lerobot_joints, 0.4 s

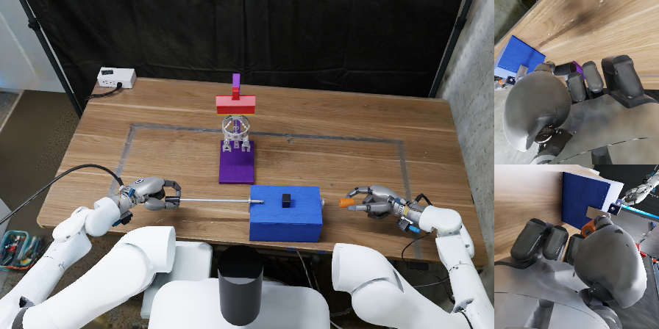R joints -85 -57 13 -92 35 15 49, 383 -272 138, -14 98 -14, -86 -5 50, 25, tips 11 -143 237, 15 -180 242, 17 -136 140, 37 -141 133, 51 -143 120. L joints 115 52 -31 -122 10 -16 -9, 345 253 139, 8 -62 -78, 99 12 0, 18, tips -34 149 236, -33 176 237, -8 145 143, 13 145 141, 30 153 122. Camera -339 -14 1292, 59 5 -81, 9 -100 1
{"right_j1.pos": -84.7, "right_j2.pos": -57.2, "right_j3.pos": 12.6, "right_j4.pos": -91.7, "right_j5.pos": 35.0, "right_j6.pos": 14.8, "right_j7.pos": 48.7, "right_grip.pos": 26, "right_thumb_x.pos": 11.2, "right_thumb_y.pos": -142.5, "right_thumb_z.pos": 237.5, "right_index_x.pos": 14.8, "right_index_y.pos": -180.5, "right_index_z.pos": 241.5, "right_middle_x.pos": 16.9, "right_middle_y.pos": -136.0, "right_middle_z.pos": 139.7, "right_ring_x.pos": 36.6, "right_ring_y.pos": -140.5, "right_ring_z.pos": 132.6, "right_little_x.pos": 51.0, "right_little_y.pos": -143.0, "right_little_z.pos": 119.7, "left_j1.pos": 114.5, "left_j2.pos": 52.1, "left_j3.pos": -31.1, "left_j4.pos": -121.5, "left_j5.pos": 9.9, "left_j6.pos": -16.3, "left_j7.pos": -9.3, "left_grip.pos": 19, "left_thumb_x.pos": -34.4, "left_thumb_y.pos": 149.0, "left_thumb_z.pos": 235.6, "left_index_x.pos": -33.2, "left_index_y.pos": 175.5, "left_index_z.pos": 236.9, "left_middle_x.pos": -7.9, "left_middle_y.pos": 144.7, "left_middle_z.pos": 142.7, "left_ring_x.pos": 12.5, "left_ring_y.pos": 144.7, "left_ring_z.pos": 140.6, "left_little_x.pos": 29.7, "left_little_y.pos": 152.7, "left_little_z.pos": 122.1}

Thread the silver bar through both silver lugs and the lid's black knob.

{"right_j1.pos": -84.7, "right_j2.pos": -57.2, "right_j3.pos": 12.6, "right_j4.pos": -91.7, "right_j5.pos": 35.0, "right_j6.pos": 14.8, "right_j7.pos": 48.7, "right_grip.pos": 0, "right_thumb_x.pos": 11.1, "right_thumb_y.pos": -142.3, "right_thumb_z.pos": 237.6, "right_index_x.pos": 14.9, "right_index_y.pos": -180.0, "right_index_z.pos": 241.4, "right_middle_x.pos": 16.8, "right_middle_y.pos": -136.0, "right_middle_z.pos": 139.6, "right_ring_x.pos": 36.6, "right_ring_y.pos": -140.5, "right_ring_z.pos": 132.6, "right_little_x.pos": 51.0, "right_little_y.pos": -143.0, "right_little_z.pos": 119.8, "left_j1.pos": 114.0, "left_j2.pos": 52.3, "left_j3.pos": -29.7, "left_j4.pos": -123.5, "left_j5.pos": 10.5, "left_j6.pos": -14.0, "left_j7.pos": -9.0, "left_grip.pos": 0, "left_thumb_x.pos": -34.4, "left_thumb_y.pos": 149.0, "left_thumb_z.pos": 235.6, "left_index_x.pos": -33.0, "left_index_y.pos": 175.2, "left_index_z.pos": 236.7, "left_middle_x.pos": -7.9, "left_middle_y.pos": 144.7, "left_middle_z.pos": 142.7, "left_ring_x.pos": 12.6, "left_ring_y.pos": 144.7, "left_ring_z.pos": 140.8, "left_little_x.pos": 29.7, "left_little_y.pos": 152.7, "left_little_z.pos": 122.1}
